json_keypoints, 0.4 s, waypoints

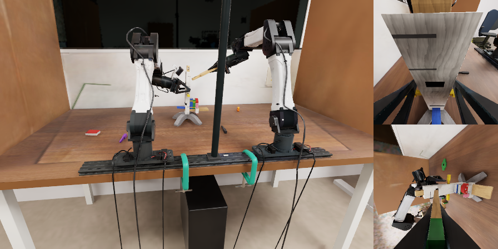R 444 -74 277, 21 88 -42, 1 -43 -90, 10. L 441 47 184, 2 -96 -28, -100 -2 0, 67. Camera -597 174 378, 93 -11 -36, -12 -99 0
{"right": {"points": [418.7, -180.4, 326.7, 444.0, -68.0, 290.0, 444.3, -80.8, 263.2]}, "left": {"points": [438.7, 162.4, 218.3, 397.3, 46.5, 184.2, 484.7, 48.2, 184.6]}}

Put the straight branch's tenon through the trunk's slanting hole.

{"right": {"points": [418.7, -180.4, 326.7, 444.1, -70.1, 285.6, 444.3, -78.7, 267.6]}, "left": {"points": [438.6, 162.5, 218.7, 415.0, 46.9, 184.4, 467.3, 48.0, 184.7]}}
